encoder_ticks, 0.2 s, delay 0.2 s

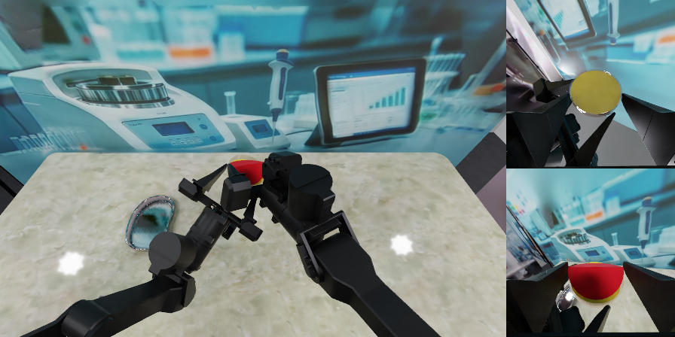R joints 28 73 59 8 -3 16, 379 -8 327, 85 51 -10, 47 -84 -28, 85. L joints -27 89 34 81 9 -166, 362 11 304, 73 -54 42, 46 84 28, 75. Camera 13 -18 701, 69 1 -72, 1 -100 0
2368,2881,2717,2145,2015,2230,85,1745,3058,2430,2966,2150,155,75

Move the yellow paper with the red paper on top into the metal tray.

2370,2882,2718,2144,2016,2231,80,1745,3058,2430,2965,2150,155,68
